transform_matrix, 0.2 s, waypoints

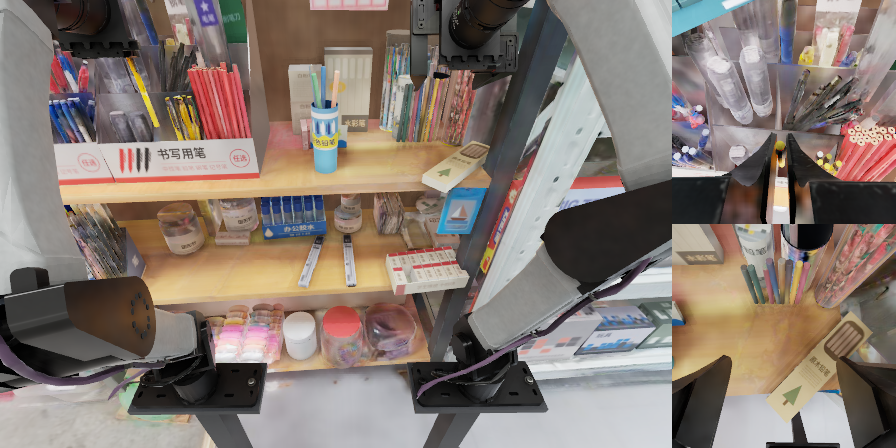R 275 -173 421, 84 1 -55, 1 -100 0, 87. L 236 279 478, 96 16 -21, 16 -99 -2, 8. Camera -252 -4 561, 78 1 -63, 0 -100 -1
right matrix: 0.547 0.008 0.837 0.275 0.007 -1.000 0.005 -0.173 0.837 0.003 -0.547 0.421; gripper: 0.087
left matrix: 0.212 0.160 0.964 0.236 0.014 -0.987 0.161 0.279 0.977 -0.021 -0.211 0.478; gripper: 0.008

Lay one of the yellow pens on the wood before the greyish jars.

left matrix: 0.250 0.156 0.955 0.212 0.029 -0.988 0.154 0.272 0.968 -0.011 -0.252 0.492; gripper: 0.001
